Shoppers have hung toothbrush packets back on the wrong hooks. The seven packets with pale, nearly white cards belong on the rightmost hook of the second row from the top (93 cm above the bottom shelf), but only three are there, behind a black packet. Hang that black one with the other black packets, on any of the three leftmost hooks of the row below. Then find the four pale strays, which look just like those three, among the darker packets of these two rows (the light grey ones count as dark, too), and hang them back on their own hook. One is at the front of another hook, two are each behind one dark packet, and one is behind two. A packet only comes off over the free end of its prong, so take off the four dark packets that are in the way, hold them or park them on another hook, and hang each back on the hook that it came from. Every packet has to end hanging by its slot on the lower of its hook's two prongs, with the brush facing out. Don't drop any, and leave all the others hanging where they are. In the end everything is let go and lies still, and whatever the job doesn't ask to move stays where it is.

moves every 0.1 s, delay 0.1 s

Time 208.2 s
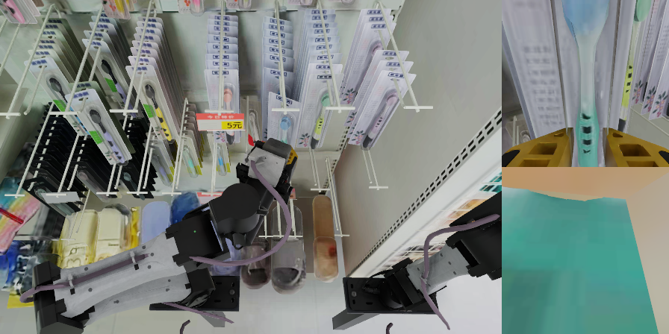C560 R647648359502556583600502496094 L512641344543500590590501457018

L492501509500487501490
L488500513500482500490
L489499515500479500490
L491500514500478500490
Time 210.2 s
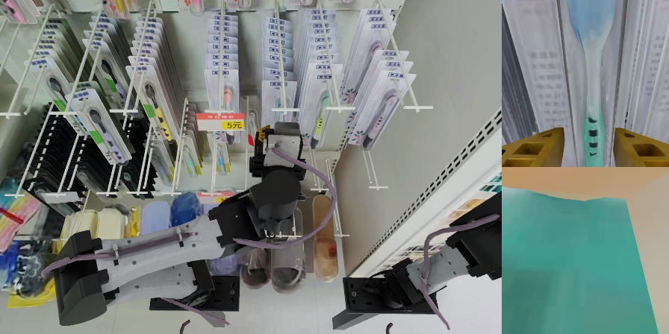C560 R647648359502556583600502496094 L509641354504500600600502496031

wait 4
L502501490500503500500
L502501481500506500500
L500501469500512500500
L497503463500515501500
L499507461499518502500
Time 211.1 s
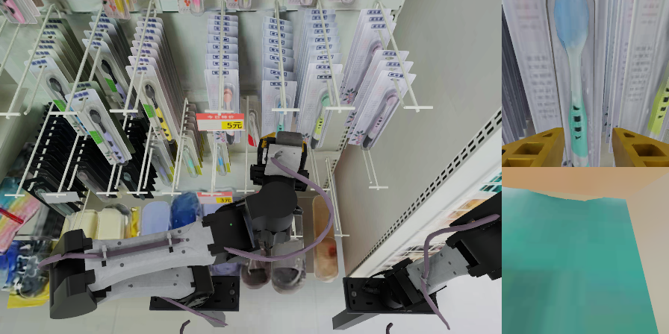C560 R647648359502556583600502496094 L511638343521499598598499479031

L502510462499519503500
L517511475499513503500
L530510488500507503500
L533511497500503504500
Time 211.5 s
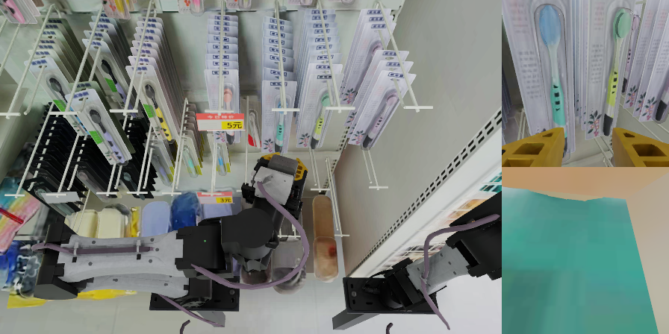C560 R647648359502556583600502496094 L518639334535499594594499465031

L534509506500497504500
L533501513500491501500
L521498522500485500500
L505501529500479502500
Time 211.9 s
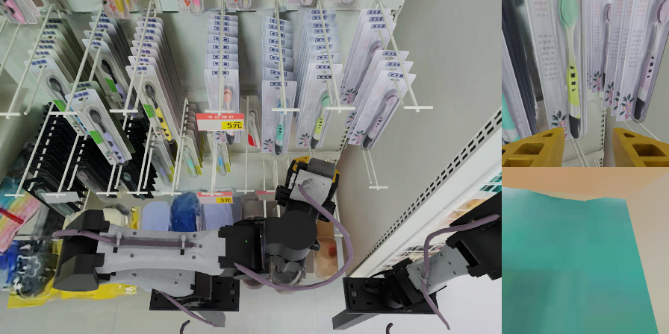C560 R647648359502556583600502496094 L530641337531500595595501469031

L494500533500476500500
L493498533500476500500
L492500523500483500500
L493500520500487500500
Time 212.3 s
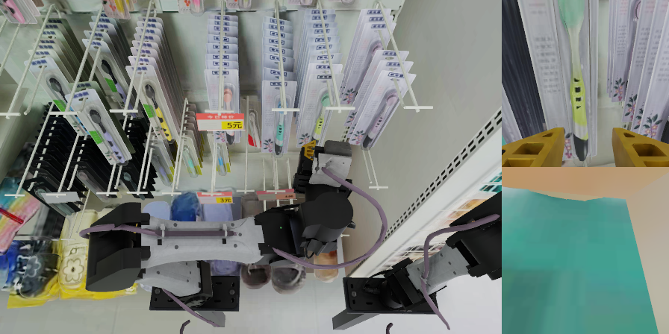C560 R647648359502556583600502496094 L530642346509500600600502491031

L495499519501490500500
L497499516500492500500
L497501515500493502500
L496500514500494502500
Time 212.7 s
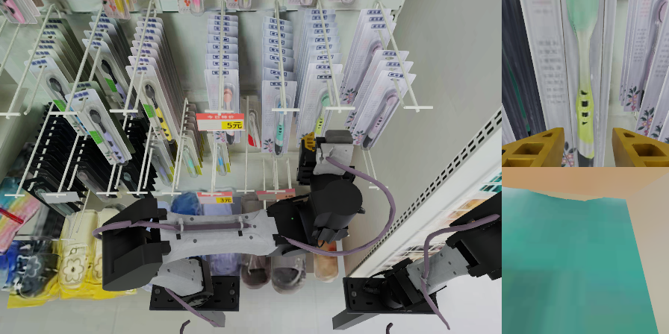C560 R647648359502556583600502496094 L530641351500499600600500500031

L496501514500494502500
L496501510500496503500
L496500510500496502500
L496500511500496502500
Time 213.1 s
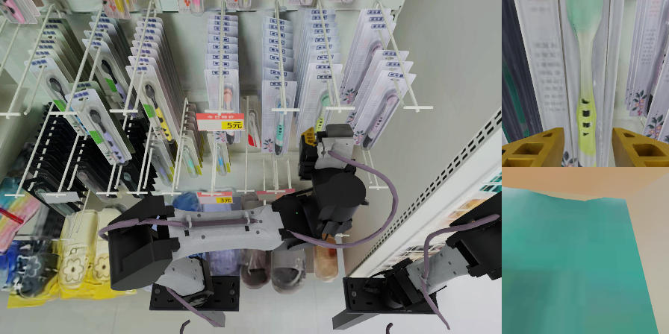C560 R647648359502556583600502496094 L530641354497499600600499503031

L497501513499495503500
L497501512499495503500
L497501509500497502500
L496502506500498502500
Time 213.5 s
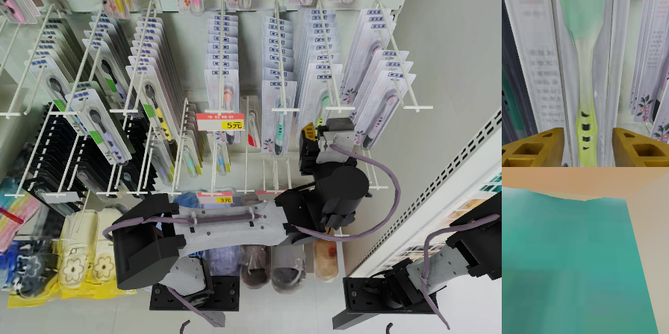C560 R647648359502556583600502496094 L530640356494499600600499506031

L497502505500498502500
L497504504499498504500
L497504504499498504500
L496503504499498503500
